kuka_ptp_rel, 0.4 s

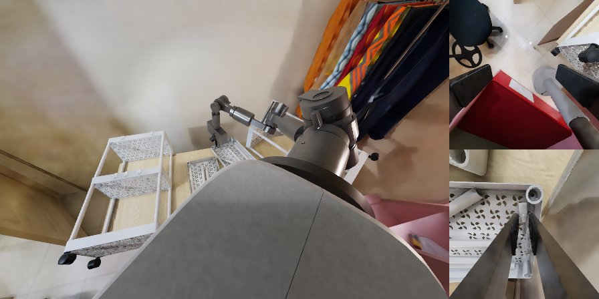R joints 143 -48 -128 -58 54 96 -71, 497 -579 48, -1 0 -100, 95 -30 0, 13. L joints -126 -85 108 -112 -23 140 -31, 489 419 280, 5 -1 -100, 1 -100 1, 94. Torso joints 400. Base. Head -53 52. Camera 36 -49 843, 39 -51 -77, -80 -60 0

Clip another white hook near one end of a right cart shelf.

R: PTP_REL {A1 -0.61, A2 -0.49, A3 -0.36, A4 1.71, A5 -0.20, A6 -1.84, A7 -0.85}
R: GRIP(12.4)
